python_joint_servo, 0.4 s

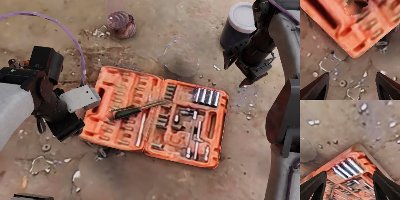R joints 4 135 126 -83 -12 51, 445 -179 106, -5 21 -98, -74 -67 -10, 61. L joints 1 76 53 -59 7 48, 239 233 113, 14 -12 -98, -73 -68 -2, 60. Camera -17 -6 792, 45 7 -89, 14 -99 0
right.servo_j([0.077, 2.355, 2.195, -1.448, -0.216, 0.894])
right.gripper.move(0.061)
left.servo_j([0.023, 1.331, 0.919, -1.026, 0.130, 0.834])
left.gripper.move(0.060)

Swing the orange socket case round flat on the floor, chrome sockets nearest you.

right.servo_j([0.084, 2.374, 2.224, -1.523, -0.238, 0.935])
right.gripper.move(0.060)
left.servo_j([0.020, 1.337, 0.914, -1.024, 0.157, 0.875])
